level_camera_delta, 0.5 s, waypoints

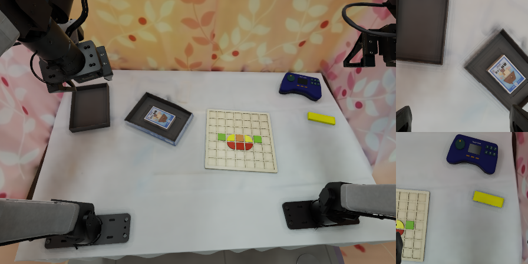R 390 297 351, -3 89 45, 100 1 6, 98. L -235 365 334, -4 94 33, 93 -8 35, 81. Camera 595, 4 87 49, 100 -4 0

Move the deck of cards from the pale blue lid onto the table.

L607621536471430485497
